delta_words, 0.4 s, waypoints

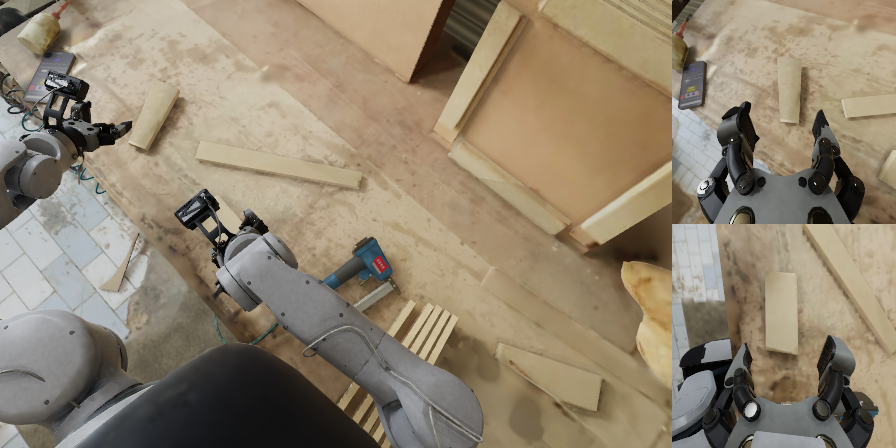R -203 785 257, -38 79 49, 74 -6 67, 96. L -493 773 519, 17 57 80, 96 9 -27, 78. Camera 915, 0 94 34, 100 0 0

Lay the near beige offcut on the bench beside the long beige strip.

R right 6 up 16 near 3 tipaway 1 open 1 L right 0 tipaway 0 open 1
